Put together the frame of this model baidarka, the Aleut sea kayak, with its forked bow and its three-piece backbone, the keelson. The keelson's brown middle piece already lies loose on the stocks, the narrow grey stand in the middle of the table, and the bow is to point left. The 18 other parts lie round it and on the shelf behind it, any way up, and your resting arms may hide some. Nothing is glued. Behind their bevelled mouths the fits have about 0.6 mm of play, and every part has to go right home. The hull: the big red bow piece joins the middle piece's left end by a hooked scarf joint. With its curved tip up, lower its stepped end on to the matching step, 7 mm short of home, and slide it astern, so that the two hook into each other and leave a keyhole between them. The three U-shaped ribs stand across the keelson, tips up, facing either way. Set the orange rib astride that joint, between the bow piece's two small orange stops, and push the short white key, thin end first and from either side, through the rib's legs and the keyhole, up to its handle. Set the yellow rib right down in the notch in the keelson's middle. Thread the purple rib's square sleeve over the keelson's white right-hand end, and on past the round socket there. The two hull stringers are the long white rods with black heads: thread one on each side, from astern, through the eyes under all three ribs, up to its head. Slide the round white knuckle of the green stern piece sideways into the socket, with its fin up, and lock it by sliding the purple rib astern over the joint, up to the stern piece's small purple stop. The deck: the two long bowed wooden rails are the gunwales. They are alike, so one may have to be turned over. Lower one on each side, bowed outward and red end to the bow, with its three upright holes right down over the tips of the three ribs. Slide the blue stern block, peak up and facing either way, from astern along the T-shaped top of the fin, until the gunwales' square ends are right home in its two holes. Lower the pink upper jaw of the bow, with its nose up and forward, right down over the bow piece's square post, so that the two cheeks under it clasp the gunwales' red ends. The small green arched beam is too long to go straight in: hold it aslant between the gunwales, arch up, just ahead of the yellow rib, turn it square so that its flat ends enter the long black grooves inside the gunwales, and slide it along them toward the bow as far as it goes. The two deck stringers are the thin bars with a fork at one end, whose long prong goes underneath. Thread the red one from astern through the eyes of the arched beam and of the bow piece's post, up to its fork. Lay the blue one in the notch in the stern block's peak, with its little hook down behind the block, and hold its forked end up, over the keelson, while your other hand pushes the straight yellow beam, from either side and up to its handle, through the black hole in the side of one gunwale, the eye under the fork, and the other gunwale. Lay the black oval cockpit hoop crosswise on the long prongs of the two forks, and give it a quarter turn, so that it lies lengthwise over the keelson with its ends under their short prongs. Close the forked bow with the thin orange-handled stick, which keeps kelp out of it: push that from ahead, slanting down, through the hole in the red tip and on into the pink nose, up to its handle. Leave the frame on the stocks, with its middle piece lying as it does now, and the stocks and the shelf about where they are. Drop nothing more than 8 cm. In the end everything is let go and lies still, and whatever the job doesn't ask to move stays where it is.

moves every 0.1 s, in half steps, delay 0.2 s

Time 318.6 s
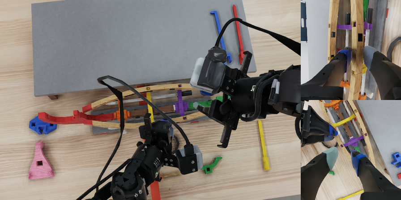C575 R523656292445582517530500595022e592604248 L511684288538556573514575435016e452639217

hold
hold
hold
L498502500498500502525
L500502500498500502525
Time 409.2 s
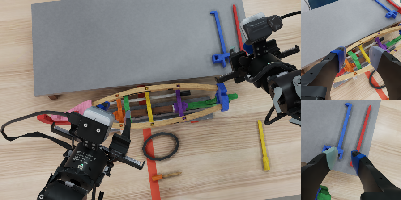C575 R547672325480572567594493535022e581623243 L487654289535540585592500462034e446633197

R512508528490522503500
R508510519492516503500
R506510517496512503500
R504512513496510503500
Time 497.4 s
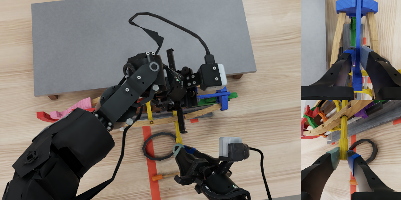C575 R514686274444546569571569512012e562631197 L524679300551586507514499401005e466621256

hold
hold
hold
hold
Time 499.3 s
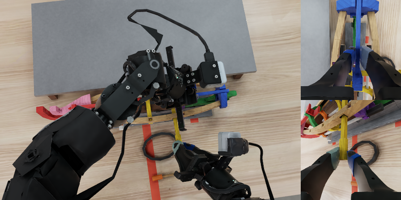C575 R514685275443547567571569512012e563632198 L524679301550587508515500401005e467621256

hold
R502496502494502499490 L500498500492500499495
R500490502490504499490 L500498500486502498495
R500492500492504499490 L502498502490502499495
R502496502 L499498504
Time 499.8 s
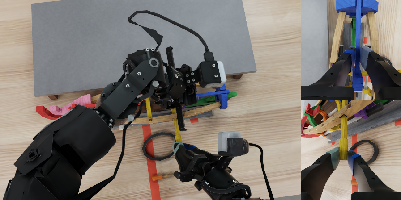C575 R514684275444549567572569510012e563632197 L524679300550586504515496401005e467620257

hold
hold
hold
R501504496502500500490 L498500498508502501495
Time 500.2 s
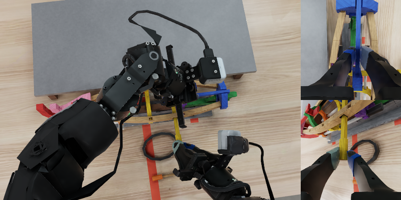C575 R514684275444550566572569508012e563631197 L524679301551586501514493401005e468618258

R501508492504500501490 L497500494514502504495
R499508490506502501490 L499502492508502501495
R500510486506502501490 L501506492
R499508490 L498506498
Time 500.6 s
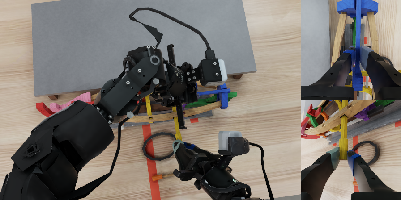C575 R514684275444548568572569510012e562631197 L524678301550586505513499401005e466619258

R499506494 L496504497
R499504496 L494504499
R499504496 L496504499
R499504496 L496504499
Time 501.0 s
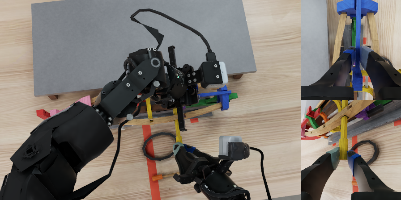C575 R514684274445546570571569511012e562631196 L525678300551586505512499401005e466619257

R501502496 L498504500
hold
hold
hold
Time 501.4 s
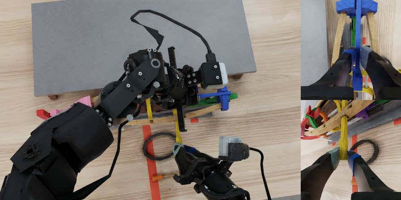C575 R514685274445546570571569511012e562631196 L525678300551586505512499401005e466619257

hold
R499500504
R499500510
R498502512
R498502514
R498502512
R499502508
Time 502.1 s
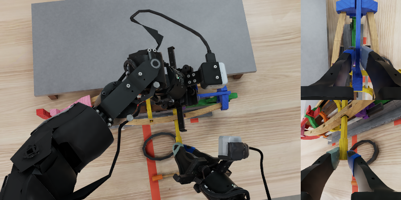C575 R514685275445546570572569511012e562631196 L524678300550586506513499401005e466619257

R499502504
hold
hold
hold
hold
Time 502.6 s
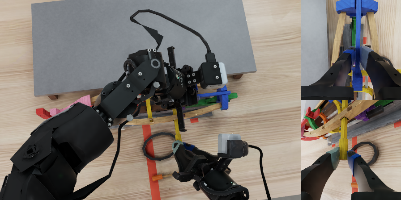C575 R514685276445546570572569511012e562632197 L524678300550586506513499401005e466619257

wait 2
R502500502
R504500503498498500490 L502502500498500502495
R503500506
R501500510
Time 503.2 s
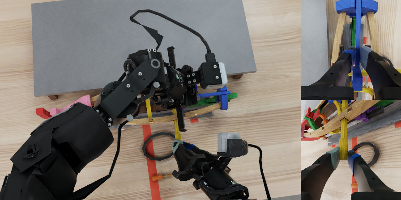C575 R514685276445546569571569511012e562632198 L524678300550586505513499401005e466619257

R500500512
R500500512
R500500512
R500500512
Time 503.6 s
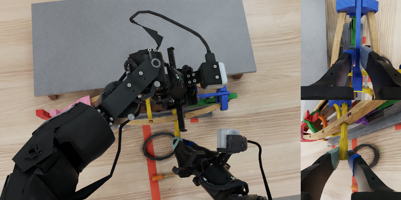C575 R513685278444547569571569511012e562633199 L524679300550587505513498401005e467619257

R501500506
hold
hold
hold
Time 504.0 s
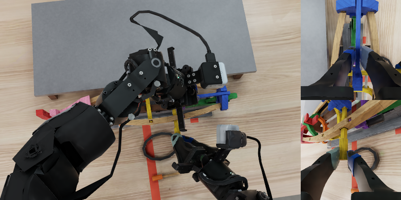C575 R513685279444547569571569511012e561633200 L524679300550587505513498401005e467619257

R502498502 L502500502
R499498504500498498490 L499498504
R499500510 L499498504
R498500514
R498500514
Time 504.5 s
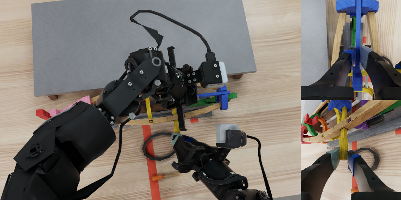C575 R513685280444547568571569511012e561634201 L524679300549587504513498401005e467619258

R500500514
R500500514
R500500514
R501500510
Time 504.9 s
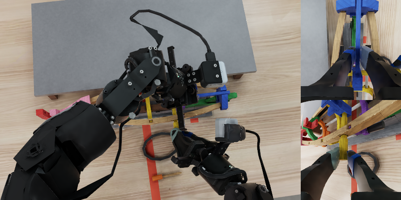C575 R513685282444547568572569512012e561634203 L524679300549587504513498401005e467619258

R501500504
hold
hold
hold
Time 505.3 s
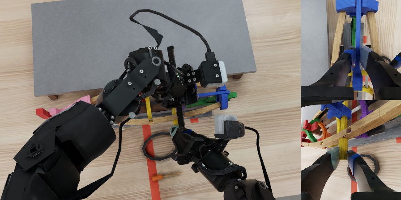C575 R513685283443547568572569512012e561635204 L524679300549587504513498401005e467619258

R502500502500502500525 L500500500500500498518
R502500502500502500525 L500500500500500498518
R500498502500500500519 L500500500500500500514
R496496501
R496496501
